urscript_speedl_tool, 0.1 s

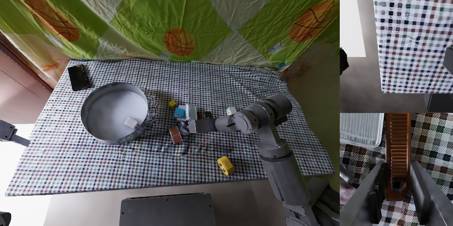R 187 563 235, -4 94 34, 99 0 13, 21. L -492 476 119, -1 100 -2, 100 1 7, 96. Camera 580, 7 88 47, 100 -7 0

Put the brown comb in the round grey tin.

speedl(in_tool([0.015, 0.003, -0.049, 0.00, 0.00, 0.00]), a=5) # right
rq_move(212) # right
speedl(in_tool([0.000, 0.000, 0.000, 0.00, 0.00, 0.00]), a=5) # left
rq_move(0) # left
